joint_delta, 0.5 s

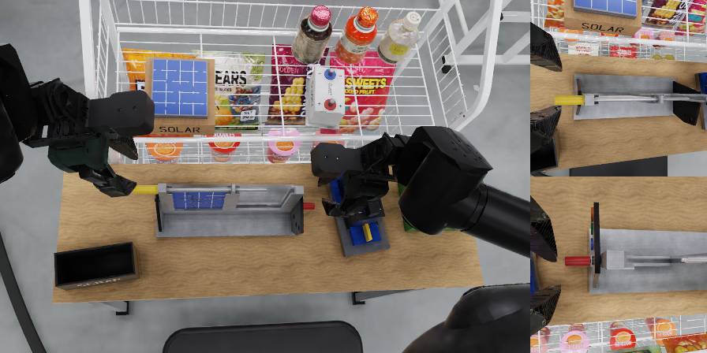R joints -38 -32 70 -107 9 64 58, 384 -51 -7, 0 28 -96, 100 -1 0, 41. L joints 52 118 18 -107 44 7 -41, 392 303 109, 1 -37 -93, -100 0 -1, 41. Camera 133 204 854, 31 -15 -94, -5 -99 14

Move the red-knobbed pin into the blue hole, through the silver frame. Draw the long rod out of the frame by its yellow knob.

R520523508538504476478499 L541507505494500500532498
